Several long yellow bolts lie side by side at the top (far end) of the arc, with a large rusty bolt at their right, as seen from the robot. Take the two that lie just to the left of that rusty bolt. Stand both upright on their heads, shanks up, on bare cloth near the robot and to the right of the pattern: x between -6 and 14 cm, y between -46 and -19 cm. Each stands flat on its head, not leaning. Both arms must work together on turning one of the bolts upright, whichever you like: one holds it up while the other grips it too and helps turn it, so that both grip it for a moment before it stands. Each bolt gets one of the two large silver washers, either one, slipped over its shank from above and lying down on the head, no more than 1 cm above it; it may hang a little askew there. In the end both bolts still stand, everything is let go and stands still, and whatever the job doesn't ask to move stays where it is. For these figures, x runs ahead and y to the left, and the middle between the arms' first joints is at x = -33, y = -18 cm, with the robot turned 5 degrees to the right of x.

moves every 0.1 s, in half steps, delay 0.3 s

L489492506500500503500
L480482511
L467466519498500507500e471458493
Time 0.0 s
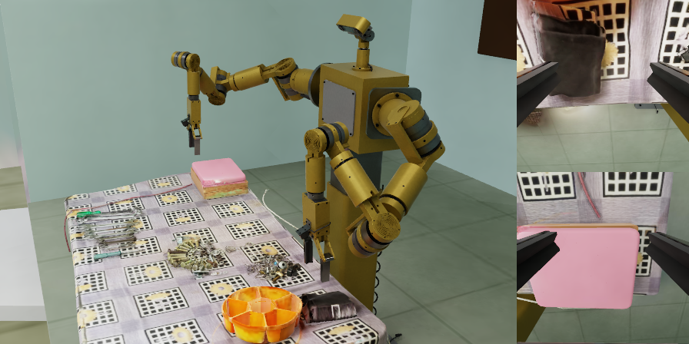C520 R437678797497600499469500595091e459625844 L543692578505600500467502594091e577643553

L456454525498500510500e466442489
L442458527494500512500
L426470539494502515500
L407486557492502519500e446472529
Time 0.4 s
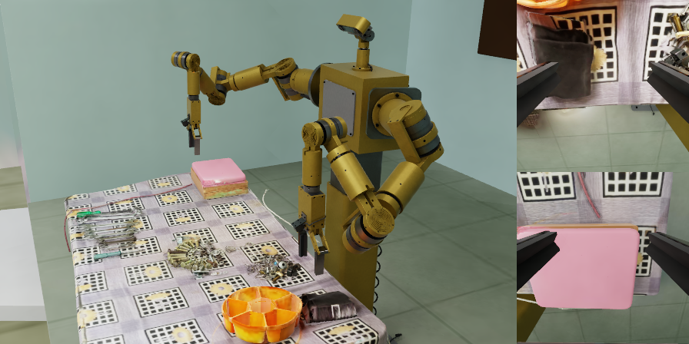C520 R437678797497600499469500595091e459625844 L538688582501600499467501594091e573640554

L395496567492502522500e447474536
L380498572492502525500
L368498584491502528500
L361504592490502529500
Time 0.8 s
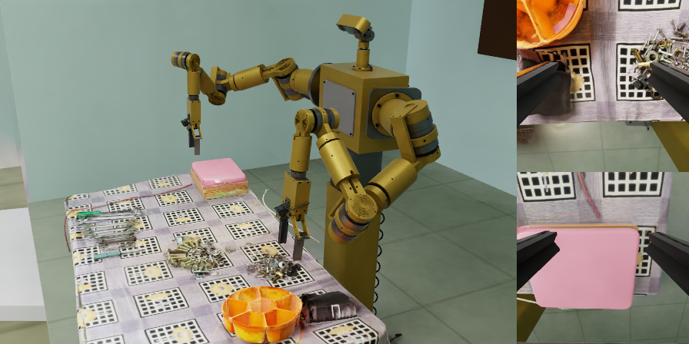C520 R437678797497600499469500595091e459625844 L522683592489599495466501594091e562634558

L356510596490502529500
L361522595489504527500
L364532593489502527500
L378542584491502523500
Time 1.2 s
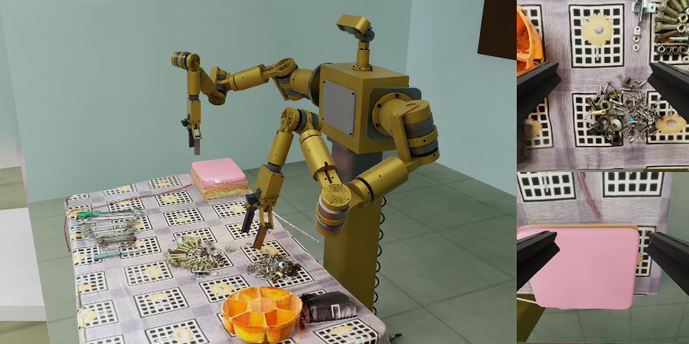C520 R437678797497600499469500595091e459625844 L489684611465593488466500594091e549633574

L390550577491502520500
L404548563492500519500
L420546554493500516500
L439536542494500512500
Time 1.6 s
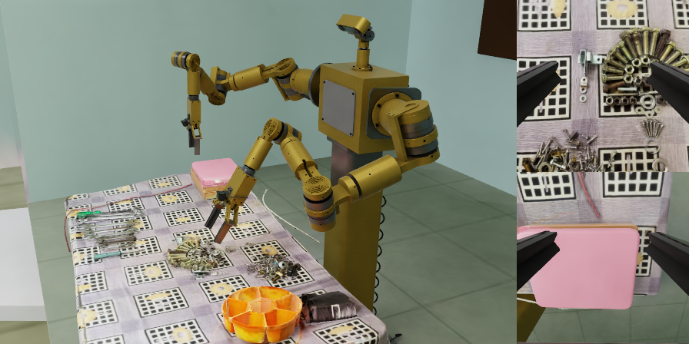C520 R437678797497600499469500595091e459625844 L464689627449584483467499594091e542634589

L452526533495500509500
L461514524495500507500
L468508521497500505500
L484504508
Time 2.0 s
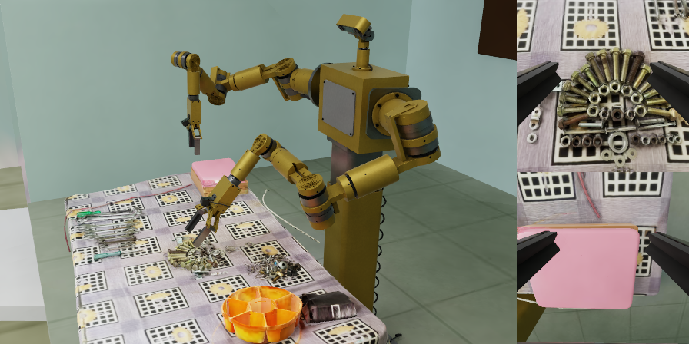C520 R437678797497600499469500595091e459625844 L447697638440577480466499594091e540637601

L497502500
L499500496
L499500496
L499502496
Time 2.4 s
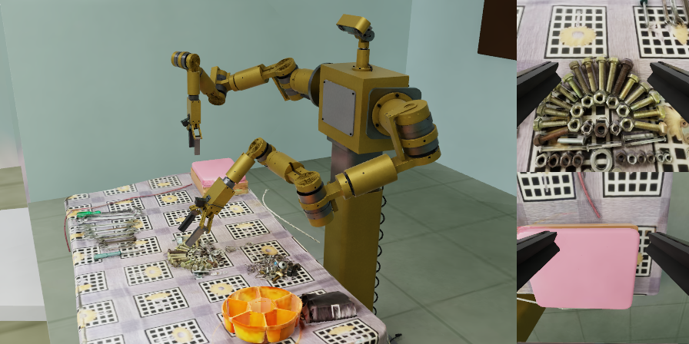C520 R437678797497600499469500595091e459625844 L442699641437575478467499594091e539637606

L500502497
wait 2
L497502497500500500460
L495504497498500501460
L491510495500500503460
L488514494500500503460
L484520490498498504460
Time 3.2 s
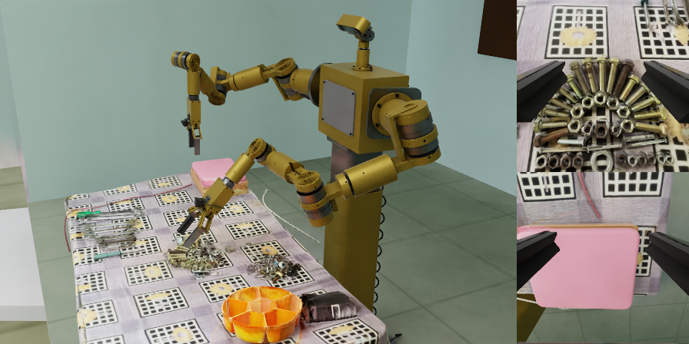C520 R437678797497600499469500595091e459625844 L441699641437574478466499594062e539638606

L481522490498496504469
L484526490497498503488
L484524493497498503500
L491522495
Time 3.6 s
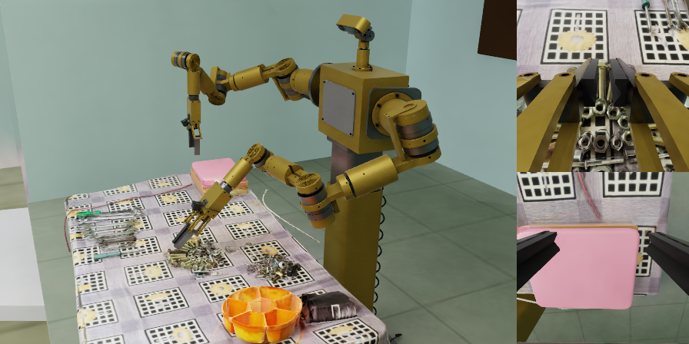C520 R437678797497600499469500595091e459625844 L438702640435573477466499594006e539639607

L496520498
L496514498
L496510498
L488504494
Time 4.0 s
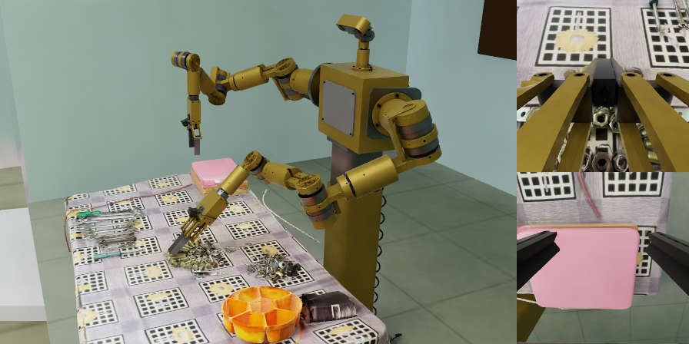C520 R437678797497600499469500595091e459625844 L435706638434571475464500593000e540640609

L481502492
L466500487
L456500484
L454498481
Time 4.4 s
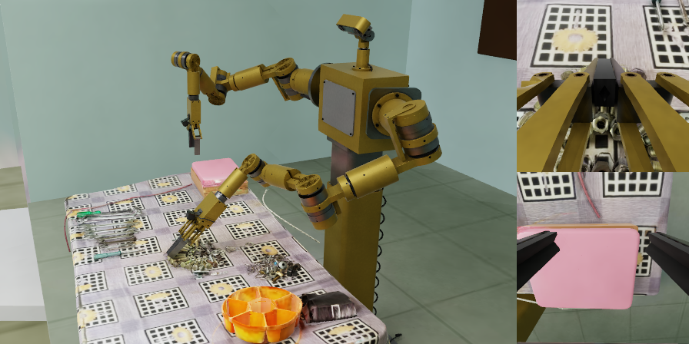C520 R437678797497600499469500595091e459625844 L433708637434571475464500593000e540640610

L455496483
L466496487
L478498492
L492500496501500502527
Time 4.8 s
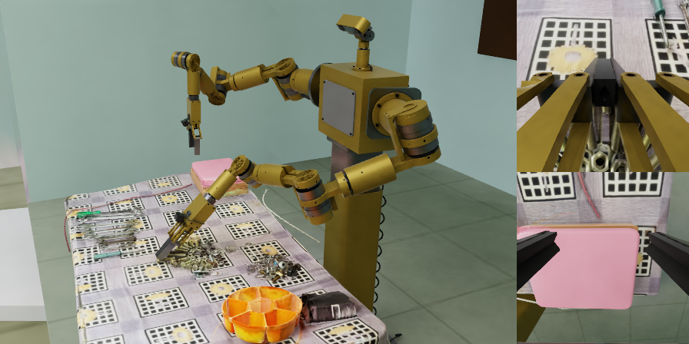C520 R437678797497600499469500595091e459625844 L425708634434571475465500594000e538638613

L500500500501500502527
L513500503500500500522
L524500501500500500505
L517502502
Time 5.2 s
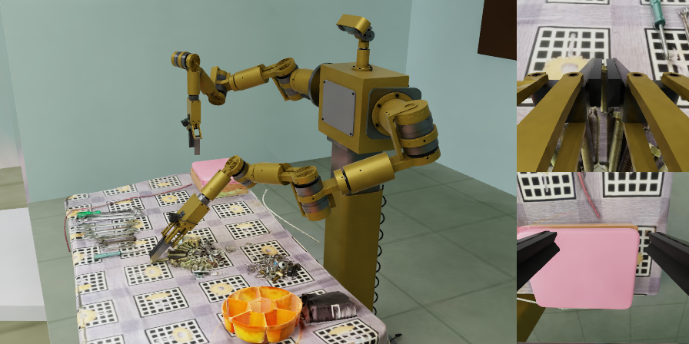C520 R437678797497600499469500595091e459625844 L421708633434571476465499594013e538636615

L506504498
hold
hold
hold
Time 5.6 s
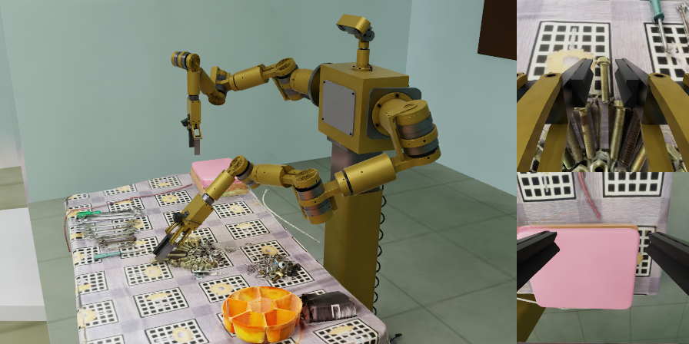C520 R437678797497600499469500595091e459625844 L424708634434571476465499594026e538638612

L501502502
L501502502
L504508502
Re501478520 L504510502
Re500472523 L504512502
R498496507 L501512502
R503500495498498501460 L500510500
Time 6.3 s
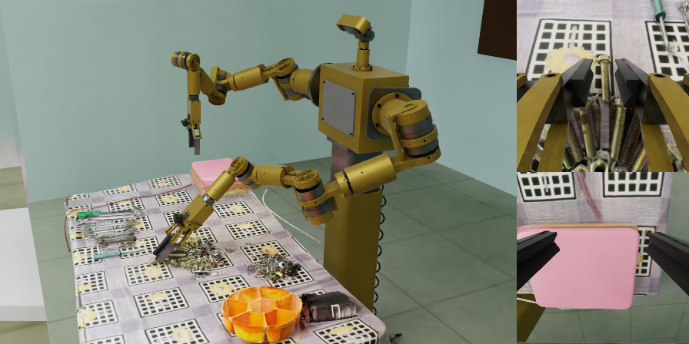C520 R437678796497600499469500595091e459625845 L424709634434571476465499594026e539638612

R506502488498498501460 L500506500
R509496480497496503460e500478513 L500502500500500500474
R516492469493492503468e500474516 L500500500500500500474
R520488461492488506484 L500500500500500500485
